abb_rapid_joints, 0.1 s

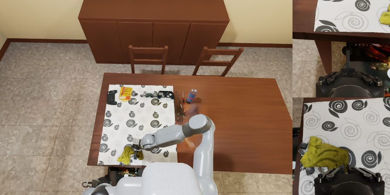R joints 27 78 -99 105 91 -26 12, 313 146 23, 4 44 -90, 100 -7 1, 9. L joints 129 -64 -45 -117 -30 23 5, 120 318 -70, 50 -13 -86, -2 -99 13, 6. Camera 60 28 1347, 47 1 -89, 2 -100 0
T_ROB_R: MoveAbsJ [27.4,78.2,-99.1,104.7,90.7,-25.6,12.0], vmax, fine, tool0;
T_ROB_R: g_MoveTo 9.1;
T_ROB_L: MoveAbsJ [128.7,-63.6,-44.8,-116.8,-30.4,22.8,5.2], vmax, fine, tool0;
T_ROB_L: g_MoveTo 6.2;

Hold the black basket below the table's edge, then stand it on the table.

T_ROB_R: MoveAbsJ [26.8,78.3,-99.0,106.5,91.3,-25.6,14.0], vmax, fine, tool0;
T_ROB_R: g_MoveTo 0.0;
T_ROB_L: g_MoveTo 0.0;
